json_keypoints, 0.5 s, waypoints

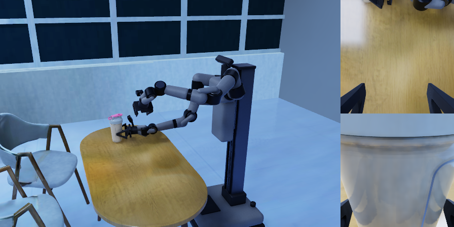R 705 -241 70, 99 -14 -2, -14 -99 0, 89. L 599 69 295, 1 -58 -82, -100 -3 1, 61. Base. Camera 944 1687 900, -29 -89 -34, -95 31 0
{"right": {"points": [586.2, -224.3, 73.1, 712.5, -186.6, 70.4, 697.6, -294.7, 70.2]}, "left": {"points": [598.2, 138.2, 393.5, 558.6, 67.6, 296.0, 639.7, 70.4, 294.9]}, "base": [0.0, 0.0, 0.000]}

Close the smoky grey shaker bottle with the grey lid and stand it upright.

{"right": {"points": [590.6, -224.3, 82.9, 717.0, -186.2, 80.3, 702.0, -295.1, 80.1]}, "left": {"points": [599.1, 138.1, 393.3, 558.2, 67.9, 295.9, 640.0, 70.4, 294.1]}, "base": [-0.5, 0.0, -0.001]}
